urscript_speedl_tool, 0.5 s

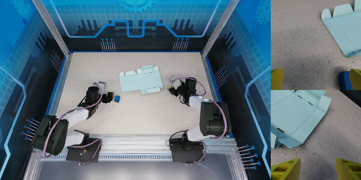R 254 864 530, -36 56 74, 74 -32 60, 45. L -201 861 476, 26 56 79, 96 -9 -25, 80. Camera 954, 0 87 49, 100 0 0

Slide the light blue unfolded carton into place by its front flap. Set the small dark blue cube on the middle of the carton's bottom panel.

speedl(in_tool([0.008, -0.019, 0.011, 0.39, -0.08, -0.58]), a=5) # right
rq_move(136) # right
speedl(in_tool([-0.028, 0.062, -0.031, 0.02, -0.20, 0.07]), a=5) # left
rq_move(34) # left
